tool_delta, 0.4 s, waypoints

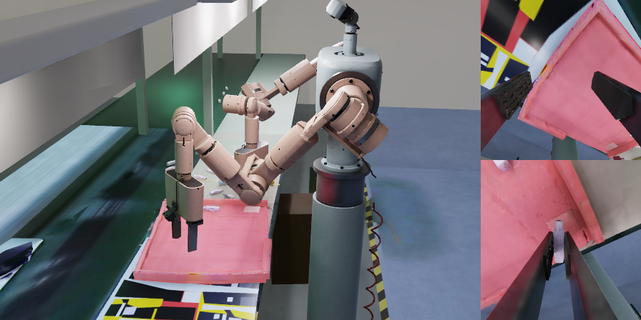R 38 793 1798, 0 100 0, 61 0 79, 12. L -154 740 1386, -3 100 -1, -55 -1 84, 82. Camera 860, 0 34 94, 100 0 0

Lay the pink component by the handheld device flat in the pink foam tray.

R500500523500499499494 L502499499500500500500
